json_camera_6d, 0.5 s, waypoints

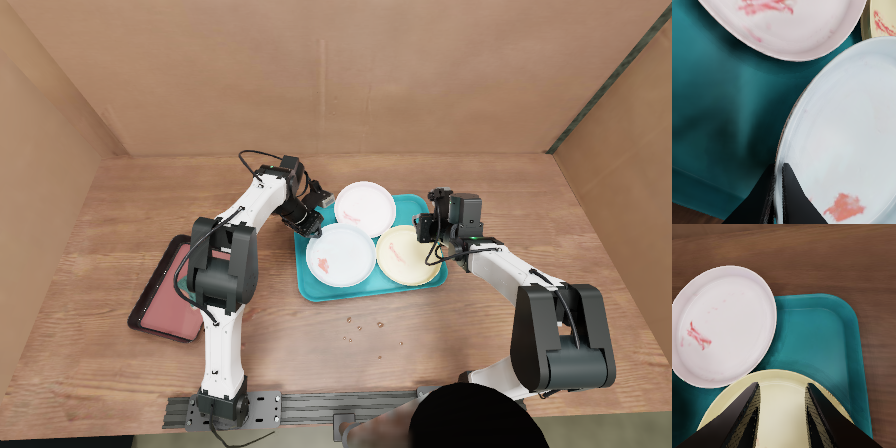R 224 -11 855, -29 -25 93, 96 -6 28, 30. L -50 27 873, 44 50 74, 68 35 -64, 6. Camera 847, 1 -50 -87
{"right": {"position": [0.224, -0.011, 0.855], "rotation": [0.015, -0.967, -0.255, 0.958, -0.059, 0.279], "gripper": 0.030}, "left": {"position": [-0.050, 0.027, 0.873], "rotation": [0.579, -0.794, 0.187, 0.684, 0.347, -0.642], "gripper": 0.006}}

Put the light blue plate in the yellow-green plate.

{"right": {"position": [0.202, -0.061, 0.890], "rotation": [-0.021, -0.992, -0.121, 0.928, -0.064, 0.366], "gripper": 0.024}, "left": {"position": [0.031, 0.044, 0.857], "rotation": [0.219, -0.935, 0.278, 0.883, 0.069, -0.463], "gripper": 0.000}}
